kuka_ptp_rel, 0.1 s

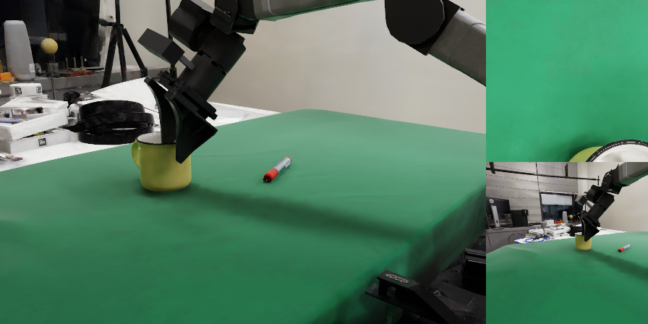R joints 11 150 141 -52 -30 -59, 575 167 80, 31 57 -76, 95 -27 18, 52. Camera 30 624 260, 63 -72 -27, -75 -66 0

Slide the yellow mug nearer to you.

PTP_REL {A1 0.00, A2 0.00, A3 0.01, A4 -0.07, A5 0.02, A6 -0.01}
GRIP(6.1)
